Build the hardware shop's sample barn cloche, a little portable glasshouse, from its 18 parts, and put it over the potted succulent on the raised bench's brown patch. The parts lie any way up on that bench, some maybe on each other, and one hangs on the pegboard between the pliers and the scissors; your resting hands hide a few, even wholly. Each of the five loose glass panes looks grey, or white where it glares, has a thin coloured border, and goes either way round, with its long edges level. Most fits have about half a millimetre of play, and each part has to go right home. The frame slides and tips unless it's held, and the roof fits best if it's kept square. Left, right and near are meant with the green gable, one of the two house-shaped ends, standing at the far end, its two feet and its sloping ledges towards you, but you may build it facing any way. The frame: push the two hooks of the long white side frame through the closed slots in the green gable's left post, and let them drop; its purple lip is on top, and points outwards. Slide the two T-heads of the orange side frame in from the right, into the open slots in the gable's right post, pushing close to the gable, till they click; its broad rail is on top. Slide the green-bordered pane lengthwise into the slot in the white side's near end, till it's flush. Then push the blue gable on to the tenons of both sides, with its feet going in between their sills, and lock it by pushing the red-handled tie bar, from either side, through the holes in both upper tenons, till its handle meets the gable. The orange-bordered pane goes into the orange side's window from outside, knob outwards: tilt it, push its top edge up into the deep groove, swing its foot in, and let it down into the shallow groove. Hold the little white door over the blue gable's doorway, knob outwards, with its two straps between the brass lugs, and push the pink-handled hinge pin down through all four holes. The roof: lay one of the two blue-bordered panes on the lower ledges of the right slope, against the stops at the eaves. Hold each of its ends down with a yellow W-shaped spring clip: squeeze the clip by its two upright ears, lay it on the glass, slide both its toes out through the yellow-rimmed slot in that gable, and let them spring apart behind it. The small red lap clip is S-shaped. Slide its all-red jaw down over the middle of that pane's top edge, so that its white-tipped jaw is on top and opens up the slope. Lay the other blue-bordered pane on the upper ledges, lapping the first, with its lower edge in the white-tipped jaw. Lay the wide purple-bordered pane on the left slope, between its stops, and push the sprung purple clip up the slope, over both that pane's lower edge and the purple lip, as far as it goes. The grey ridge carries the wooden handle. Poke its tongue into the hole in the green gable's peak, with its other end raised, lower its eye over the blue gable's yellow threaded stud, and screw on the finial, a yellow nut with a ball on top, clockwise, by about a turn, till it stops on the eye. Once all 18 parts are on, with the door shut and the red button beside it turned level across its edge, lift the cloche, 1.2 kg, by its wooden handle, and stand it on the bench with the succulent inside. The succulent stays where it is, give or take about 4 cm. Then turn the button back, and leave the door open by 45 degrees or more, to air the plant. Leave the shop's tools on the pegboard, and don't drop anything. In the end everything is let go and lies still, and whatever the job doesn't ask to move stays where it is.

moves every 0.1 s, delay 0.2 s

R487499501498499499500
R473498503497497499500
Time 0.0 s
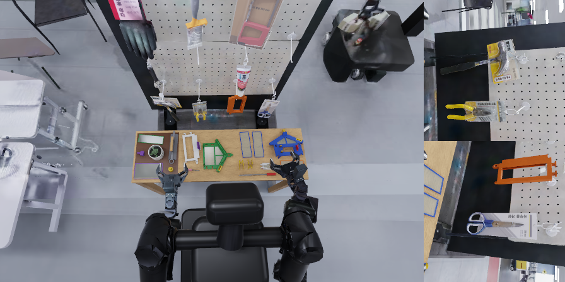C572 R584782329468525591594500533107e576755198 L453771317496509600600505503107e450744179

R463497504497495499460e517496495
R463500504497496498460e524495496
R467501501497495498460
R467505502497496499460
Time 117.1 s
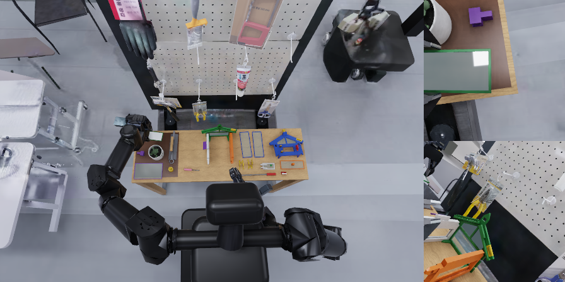C572 R525779306460513591562577516017e617749225 L413800358501600503515497599052e402723274

L513472496502505498490
L515466497503506498490
L509478499502503499490
L516484497503505497490
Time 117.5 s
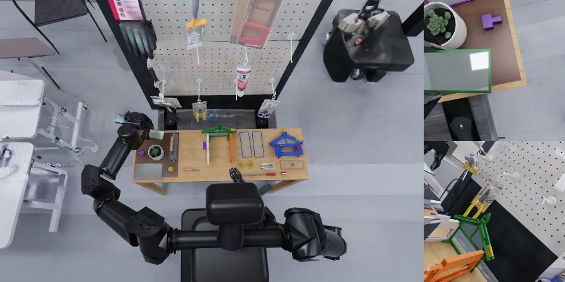C572 R525779306460513591562577516017e617749225 L417790357503600505521495598052e399720271

L524484493503509496490
L527482493504510496490
L529487492505510496490
L532492491505512496490
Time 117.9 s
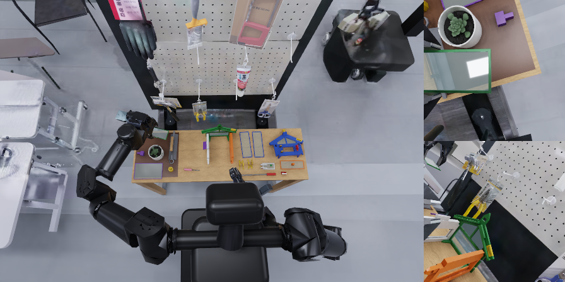C572 R525779306460513591562577516017e617749225 L426783355508599509530489595052e396718269

L529496491504511496490
L529496491504510496490
L531495490505511495490
L529496492504511495490
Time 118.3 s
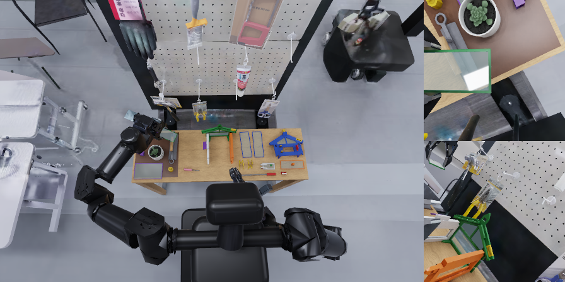C572 R525779306460513591562577516017e617749225 L439781353516598514544480588052e395718267

L527497492504510496490
L532497491505511496490
L530498490504511496490
L530499491504511496490e504511498
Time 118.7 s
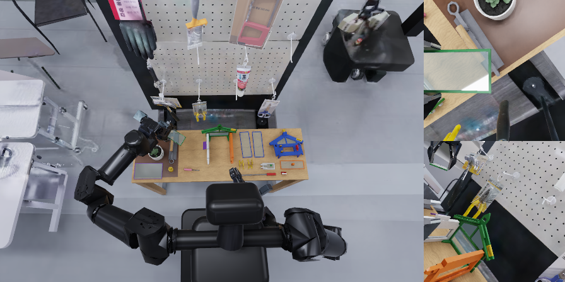C572 R525779306460513591562577516017e617749225 L452779350525595518556471578052e395719266

L533500491505511495490e506513499
L530500490504510495490
L528500491504510496490
L533501491505512496490
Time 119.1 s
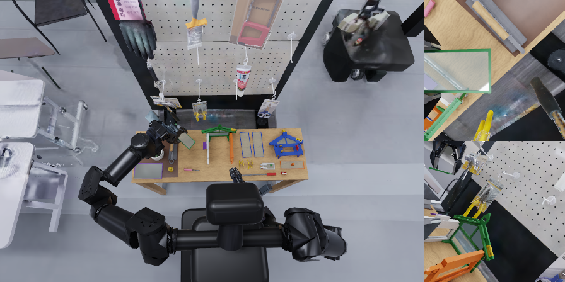C572 R525779306460513591562577516017e617749225 L466779347534592520566461565052e398723267

L530503490504511496490
L529503491504510496490
L532503491505511495490
L529503490504510496490
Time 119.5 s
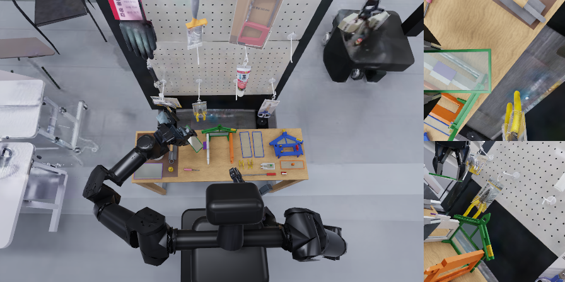C572 R525779306460513591562577516017e617749225 L477780345542588521572454552052e400725268

R493501504 L527504491503510496490e511513503
R486501508 L532503490504512495490e514515505
R487499509 L528503492504510496490
R492499508 L525502493504508497490
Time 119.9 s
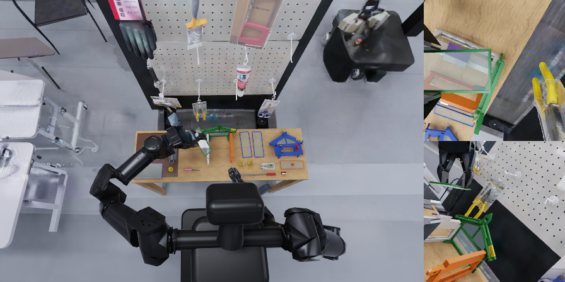C572 R522779307460514591562577515017e615750225 L491781341551584519576446536052e404729270

R494500508 L524503494504508497490
R495499507 L522502494503508497490
R497499506 L516502496502506497490
R499499505 L510501498502504498490
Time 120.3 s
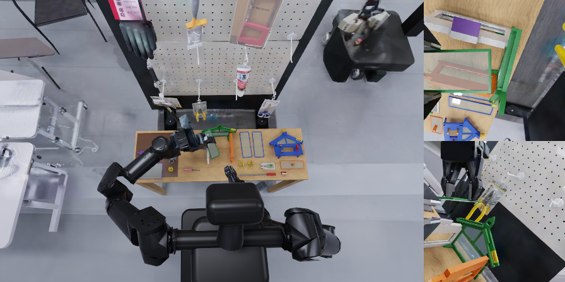C572 R518780309460513591562577516017e612753227 L502782338557580517577440523052e408733272

R499500506 L508501498501503499490
R499500508 L509500498501503499490
R499500508 L508501498501503499490
R499499507 L507501499501502499490
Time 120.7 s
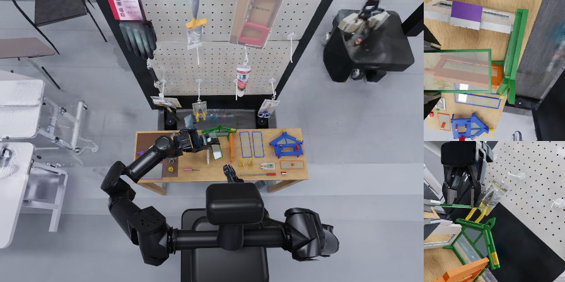C572 R517780310460514591562577516017e611753227 L506783337559579516577439518052e410733274

R499499506 L507501499501502499490
R499500507 L507500498501503499490
R499500507 L506500498501502499490
R500499504 L503500500
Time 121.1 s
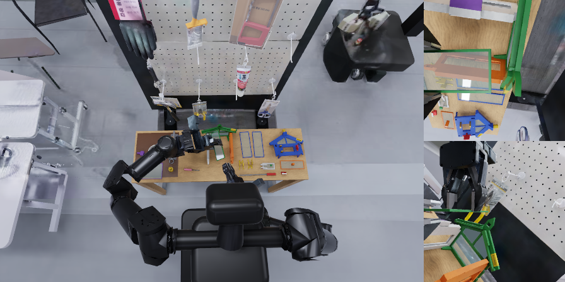C572 R517780312460514591562577516017e610754228 L508783337561578514577437515052e412734275

R501499502
R501499502
R501499502
R501499502
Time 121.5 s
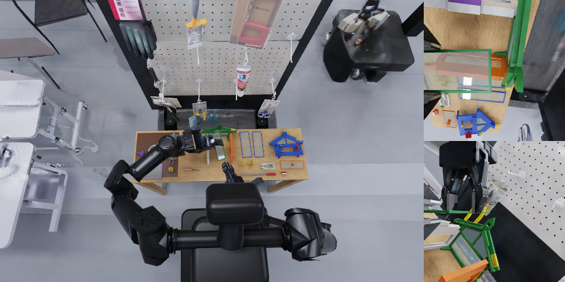C572 R516780313460513591562577516017e609755229 L509783337562577515576437514052e412734275

R501499502
R501498502
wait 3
R498500506
R496501511499500500500
R498501509
R498500507
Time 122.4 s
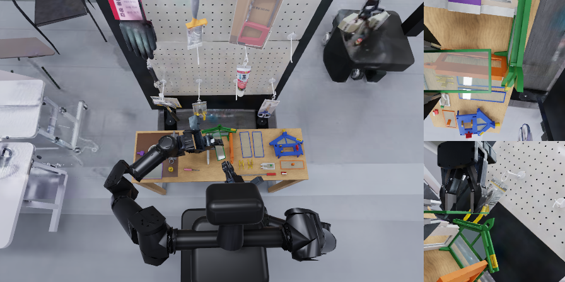C572 R515780315460514590562577515017e609755230 L509783337562577515576437514052e412734275

R497502507
R498501506
R499501505
R498501506
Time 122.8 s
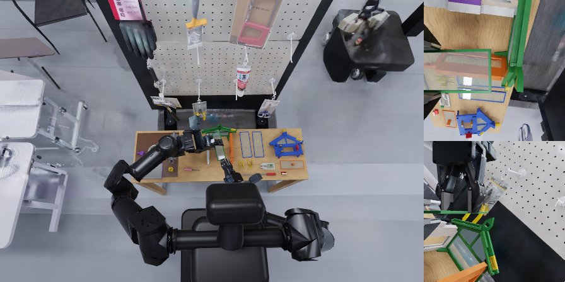C572 R514781318460514591562577515017e607756232 L509783337562577515576437514052e412734275

R498500506
R498500506
R498502506
R498501506
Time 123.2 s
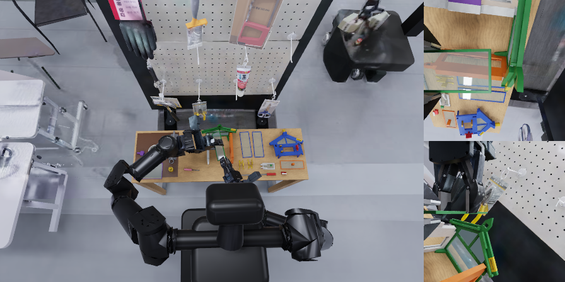C572 R513781320460514591562577515017e606757233 L509783337562577515576437514052e412734275

R499501503
hold
R500500500500500500484
R500500500500500500484
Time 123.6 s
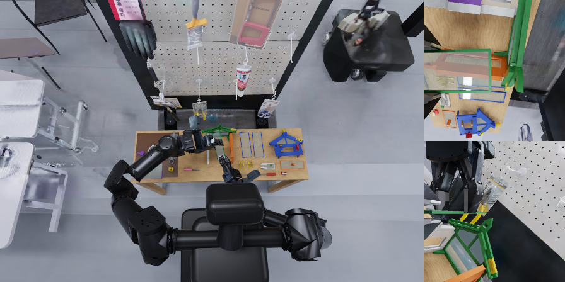C572 R513781321460514591562577515017e606757234 L509783337562577515576437514052e412734275

R500500500500500500493
hold
hold
hold
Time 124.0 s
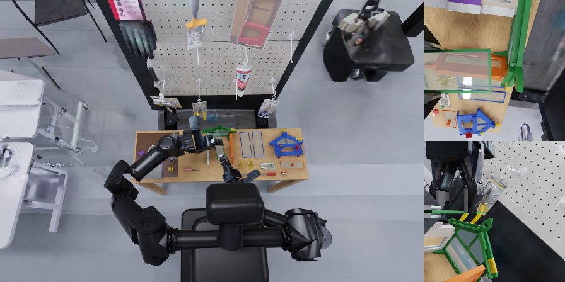C572 R513781321460514591562577515004e606757234 L509783337562577515576437514052e412734275

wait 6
L500500500500500500514
L500500500500500500512
L500500500500500500511
hold
hold
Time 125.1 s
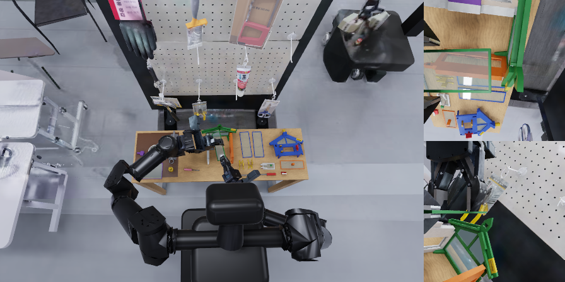C572 R513781321460514591562577515004e606757234 L509783337562577515576437514063e412734275

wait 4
L496495499
L493491498
L490488499
L490488499
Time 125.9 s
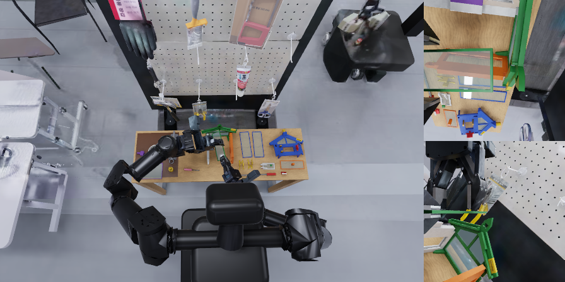C572 R513781321460514591562577515004e606757234 L508782336562577514576437514063e411734275

L494493500
L497497501
L499499501
L499499501
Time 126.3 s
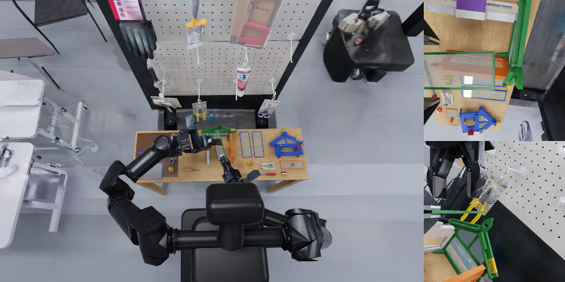C572 R513781321460514591562577515004e606757234 L506779335562577514576437514063e409732273

L499499501
L499499501
L499499501
L499499501
hold
L494493500501500500500
L490486498
L492480497504502500500
L495478495506504500500
L496476494507504500460
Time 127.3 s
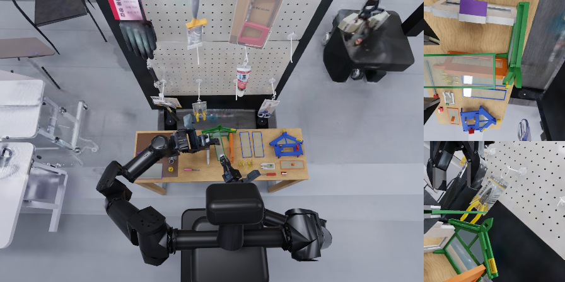C572 R513781321460514591562577515004e606757234 L503774335562577516576437512063e406730272

L495476494508504500460
L494479493510506500464
L493482493512507500483
L492487493514508500493
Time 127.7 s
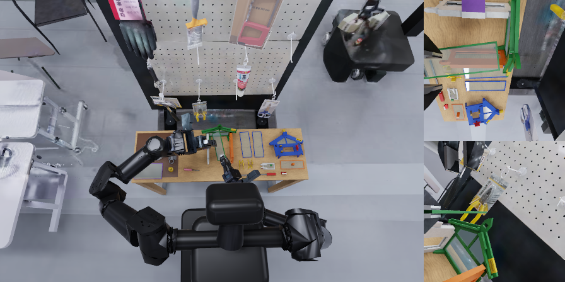C572 R513781321460514591562577515004e606757234 L501765332563575520577436499022e401726270

L492491491515508500500
R500496501503496498497 L491496490515508500500
R500493502506493496497 L491497490515509500500
R501490503508490494497 L490497491515509501500
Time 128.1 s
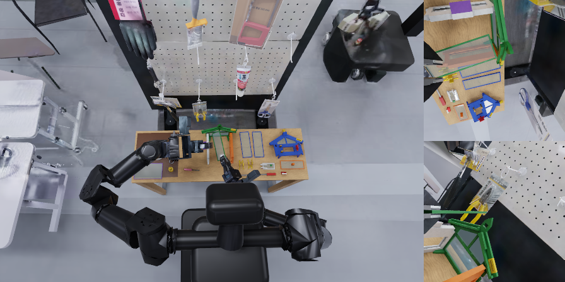C572 R513780322457512589562576520004e608755235 L497760329565570530576441472016e395721263

R500487503510488492497 L491497491515509500500
R502486504511487492497 L491498491515509500500e488494480
R501487503511487492497 L490499491515509500500e488492480
R502489504511488492497 L491499491515509500500
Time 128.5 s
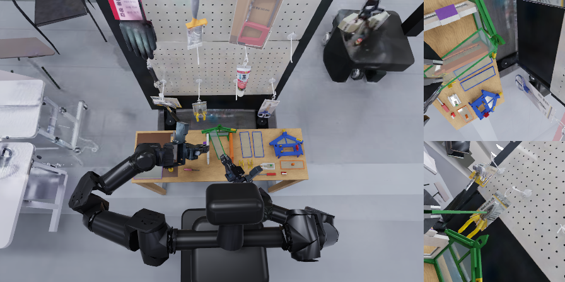C572 R513775323442504582564564542004e615751241 L493759326569562537571451449016e390716256

R501489503511488492497 L491499492515509500500
R502492504511488492497 L491499492514509500500
R502493504511487492497 L491501492514508500500
R502495504511488491497 L491501492515508500500
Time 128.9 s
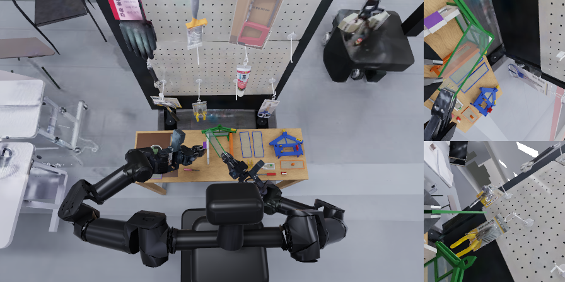C572 R513771324430498571561551561004e621745246 L489758324573555541565464432016e386712249

R503495505511488492497 L491503491514509500500
R502497505511488492497 L491504492514509500500
R503498506511488491497e505493507 L490505493514509500500
R503497505511488492497 L490506493514508500500
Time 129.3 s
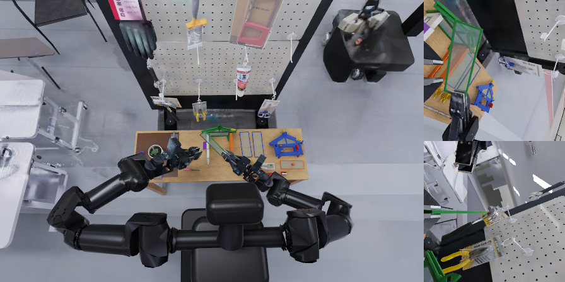C572 R513769324417496556552533579004e624741251 L486757321578545543555483418016e383705242

R505497507511489492497 L489506495514508501500
R503499506511489492497 L489507494514508501500
R503498507512488492497 L489506496514508500500
R503500507511488492497 L489508495514509500500
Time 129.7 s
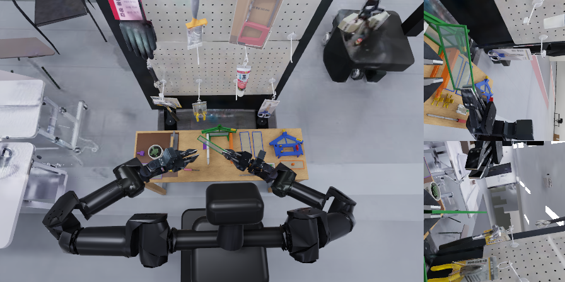C572 R514769325408498538538513592004e625738255 L482758319583536542544505410016e382702239

R503500507511489492497 L488509497515508500500
R502502506511489492497 L490514497513507500500
R502502507511488493497 L491518498511507500500
R503503507511488493497 L492522500509505500500
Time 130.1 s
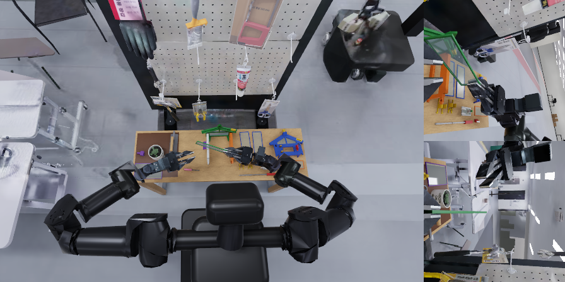C572 R514769326402504520520494598004e624737260 L478760317588528538532526409016e383705239

R503505506511489492497 L493525501508504500500
R502507506511489492497 L495524501506504500500
R501507505510490494497 L496521502504502501500
R501505504506494496497 L497514501
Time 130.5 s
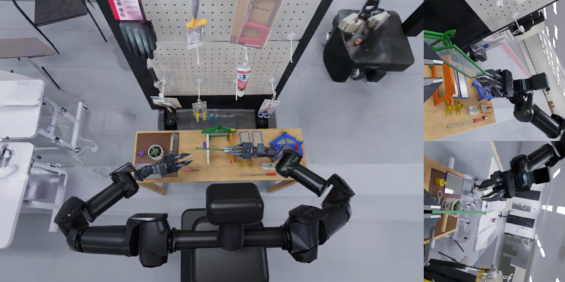C572 R515772328401513503500476597004e622736266 L476769317591523535524538411016e385713239

R501507504507492495497 L501510500501501500500e505514497
R501508503509489493497 L504510500502502500500e506516498
R500505505506494496497 L503507501
R500503504503497498497e494504503 L503504502
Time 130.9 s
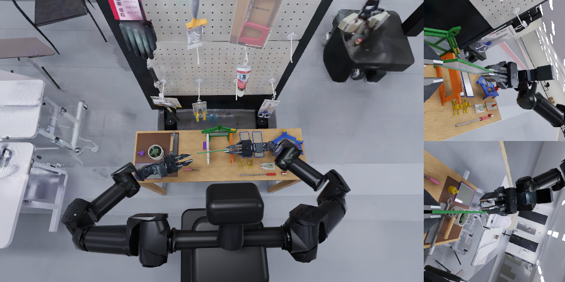C572 R516775328403521491484465592004e618737270 L476774318591523534522541411016e387719240

R501504501502497498497 L506502502
R501501503503498498497 L507503501
R501502502503497498497 L507503501
R500501502503497499497 L507503501
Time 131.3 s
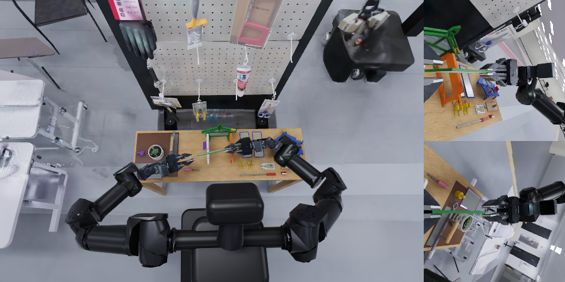C572 R516776329404525488478461590004e616738273 L477775319591523534523541412016e388722240

R500501502 L504502500
L502501499
hold
hold
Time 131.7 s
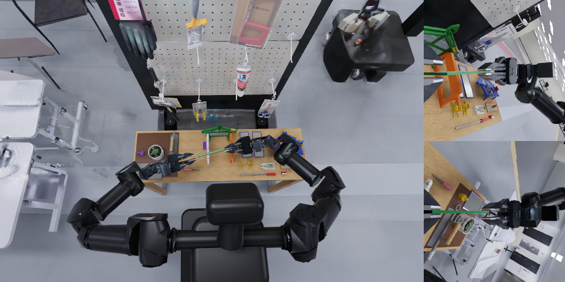C572 R516777330404526486476459588004e615738274 L479775320591523534522541412016e389724240

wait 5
L506502501
L511504502501499499500
L508502501
L505502502
L506503503
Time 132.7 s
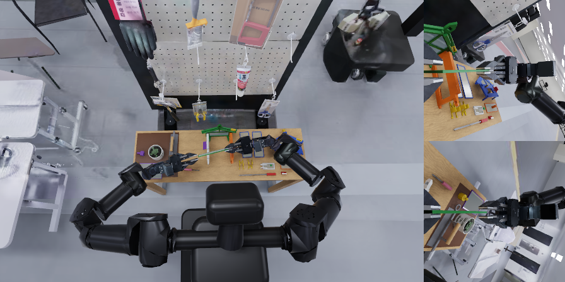C572 R516777330404526486476459588004e615738274 L482776320591522534523542412016e390726241

L508502503
L507502503
L505501503
L505501502
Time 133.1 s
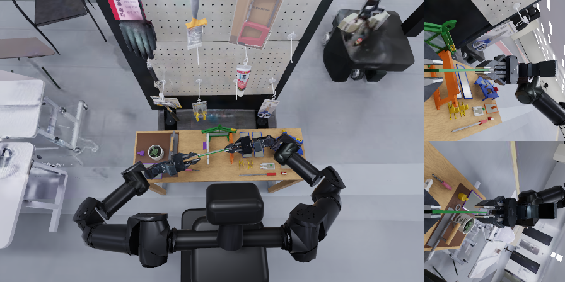C572 R516777330404526486476459588004e615738274 L485777321591522534523541412016e391728241

L506502503
L506501502
L502501501
hold
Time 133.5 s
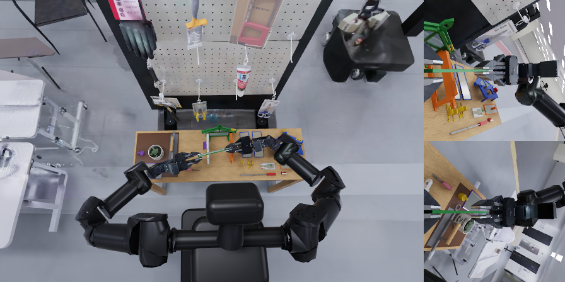C572 R516777330404526486476459588004e615738274 L487778322591522535523541412016e392729242

L500500501500500500484
L500500500500500500484
L499500500500500500493
hold
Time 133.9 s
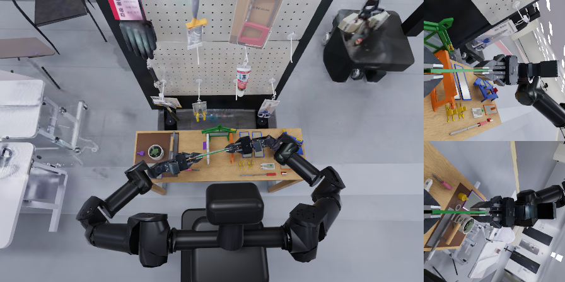C572 R516777330404526486476459588004e615738274 L488778322591522534523541412004e393730242

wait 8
R500500500500500500514
R500500500500500500513
R500500500500500500509
hold
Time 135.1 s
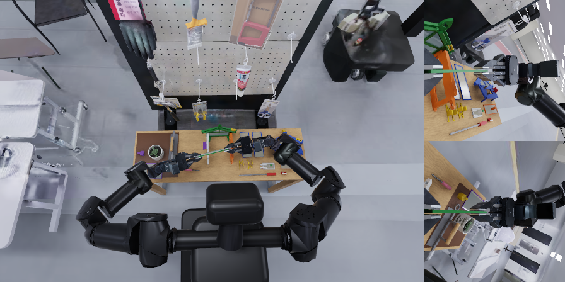C572 R516776330404526486476459588014e615738274 L487778322591522534523542412004e393730242

hold
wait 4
R507499501
R513497501
R514497502
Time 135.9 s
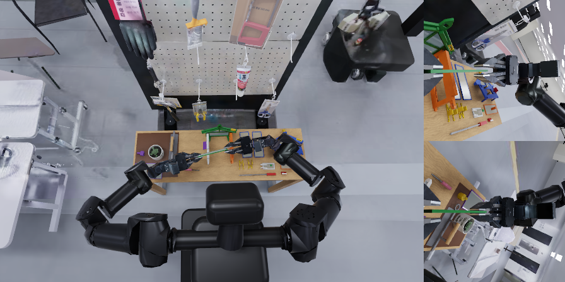C572 R517776330404525485476459588015e615738274 L487778322591522534523541412004e393730242

R508498502
R506499501
R507498501
R508498502
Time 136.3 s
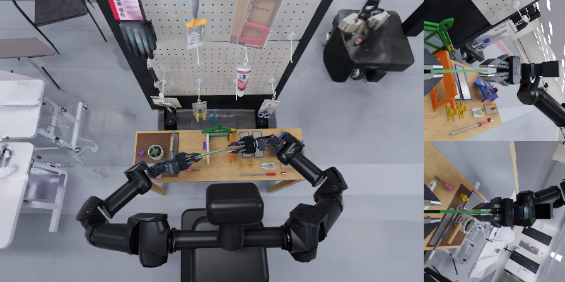C572 R521775330404526486476459588015e617737273 L487778322591522534523541412004e393730242

R508498501
R508498501
R507498501
R504499501
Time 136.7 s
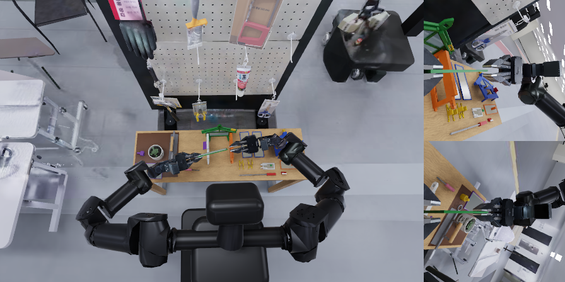C572 R524774331404526486476459588015e618736273 L487778322591522534523541412004e393730242

R502500501
hold
hold
hold
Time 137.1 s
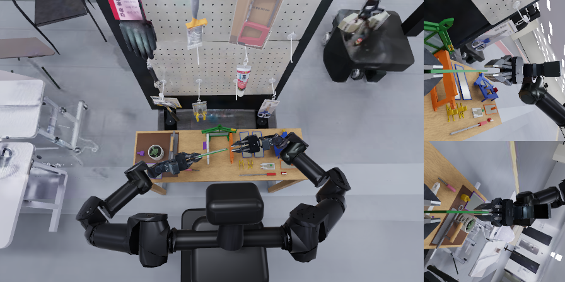C572 R525774331404526486476459588015e618735272 L487778322591522534523541412004e392729241

L502501495499495499496
L503501490498490498496
L503503482496488497496
L503503479496486496496
L504505477496485496496
L505506477495485496496
